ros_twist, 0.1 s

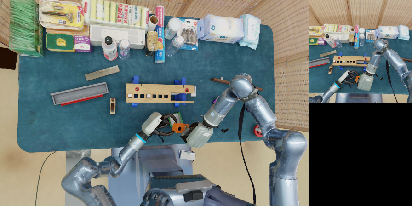R 260 -59 204, 11 -19 -98, -97 19 -15, 24, tips -17 97 114, -35 117 140, -40 78 98, -55 78 85, -68 79 71. L 277 3 182, -23 -97 12, 97 -21 15, 35, tips -6 96 120, 12 123 147, 17 79 86, 33 80 75, 51 81 70. Camera 352 246 948, 4 -20 -98, -1 -98 20

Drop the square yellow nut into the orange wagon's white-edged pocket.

right_twist: {linear: {x: 0.000, y: -0.004, z: 0.005}, angular: {x: 0.00, y: 0.00, z: 0.00}}
right_gripper: {position: 0.036}
right_thumb: {thumb_x: 0.000, thumb_y: 0.000, thumb_z: 0.000}
right_index: {index_x: 0.000, index_y: 0.000, index_z: 0.000}
right_middle: {middle_x: 0.000, middle_y: 0.000, middle_z: 0.000}
right_ring: {ring_x: 0.000, ring_y: 0.000, ring_z: 0.000}
right_little: {little_x: 0.000, little_y: 0.000, little_z: 0.000}
left_twist: {linear: {x: 0.002, y: 0.001, z: -0.004}, angular: {x: 0.00, y: 0.00, z: 0.00}}
left_gripper: {position: 0.000}
left_thumb: {thumb_x: 0.000, thumb_y: 0.000, thumb_z: 0.000}
left_index: {index_x: 0.000, index_y: 0.000, index_z: 0.000}
left_middle: {middle_x: 0.000, middle_y: 0.000, middle_z: 0.000}
left_ring: {ring_x: 0.000, ring_y: 0.000, ring_z: 0.000}
left_little: {little_x: 0.000, little_y: 0.000, little_z: 0.000}
